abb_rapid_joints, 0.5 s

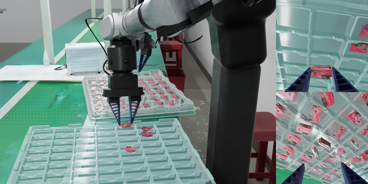R joints -26 -53 26 -129 -55 87 93, 315 -154 112, 16 20 -97, -80 60 -1, 58. L joints -64 54 -73 -101 66 86 97, 334 234 46, -3 18 -98, -95 -30 -3, 36. Camera 283 1198 464, 1 -95 -32, -100 -1 0
T_ROB_R: MoveAbsJ [-25.8,-52.7,26.4,-129.3,-55.0,86.8,92.7], vmax, fine, tool0;
T_ROB_R: g_MoveTo 57.9;
T_ROB_L: MoveAbsJ [-64.2,54.1,-73.1,-100.5,66.0,85.6,97.2], vmax, fine, tool0;
T_ROB_L: g_MoveTo 35.9;

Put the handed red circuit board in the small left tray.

T_ROB_R: g_MoveTo 58.4;
T_ROB_L: MoveAbsJ [-63.1,57.1,-74.0,-103.6,64.8,86.2,106.1], vmax, fine, tool0;
T_ROB_L: g_MoveTo 25.7;
